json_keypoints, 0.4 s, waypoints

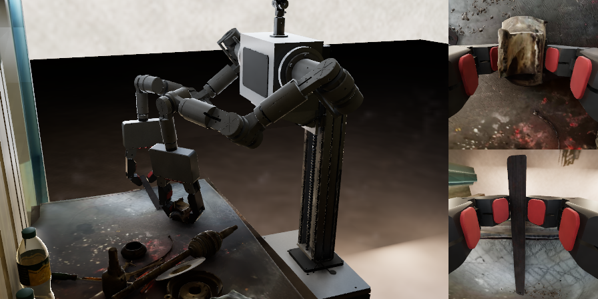R 531 -348 1, 1 4 -100, -100 -5 -1, 3. L 458 43 20, -15 -9 -98, -62 79 2, 58. Base. Camera 812 1573 856, -30 -89 -34, -95 32 0
{"right": {"points": [530.5, -352.7, 120.7, 542.9, -347.6, 0.9, 520.0, -348.7, 0.7]}, "left": {"points": [475.2, 53.9, 138.2, 433.4, 73.6, 20.7, 481.7, 11.7, 19.4]}, "base": [0.0, 0.0, 0.000]}

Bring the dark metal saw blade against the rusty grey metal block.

{"right": {"points": [531.0, -352.7, 120.7, 563.3, -346.8, 1.1, 500.9, -349.6, 0.4]}, "left": {"points": [475.1, 53.9, 138.2, 423.9, 85.7, 21.0, 491.2, -0.5, 19.1]}, "base": [0.0, -0.1, 0.000]}
